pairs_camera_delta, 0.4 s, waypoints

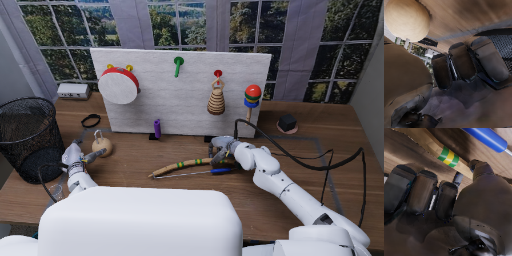R 76 130 1183, -26 70 66, -3 68 -73, 15, tips -41 -156 224, -39 -180 224, -17 -149 123, 4 -150 118, 19 -160 112. L -392 86 1166, 24 5 97, -93 -26 24, 92, tips -83 107 223, -86 219 221, -34 144 125, -13 145 122, 3 152 114. Camera 954, 0 -71 -71

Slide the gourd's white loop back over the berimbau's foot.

R: position x=+0 y=+0 z=+0 rotation rx=+0.1 ry=+0.0 rz=+0.0 grip=-15 index index_x=+0 index_y=+0 index_z=+0 | L: position x=+3 y=-13 z=+11 rotation rx=+1.0 ry=-1.4 rz=-3.6 grip=+2 thumb thumb_x=+0 thumb_y=+1 thumb_z=+0 index index_x=+0 index_y=-1 index_z=+0 little little_x=+0 little_y=+0 little_z=+0
